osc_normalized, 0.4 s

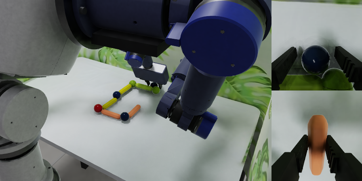R 515 -240 67, -1 -1 -100, -33 -94 1, 21. L 612 -22 23, 50 1 -87, 0 -100 -1, 53. Camera -346 -452 622, 75 41 -52, 48 -88 0

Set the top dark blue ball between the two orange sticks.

[0.000, 0.000, 0.000, 0.000, 0.000, 0.000, 0.75, 0.000, 0.001, -0.005, 0.000, 0.000, 0.000, 0.33]
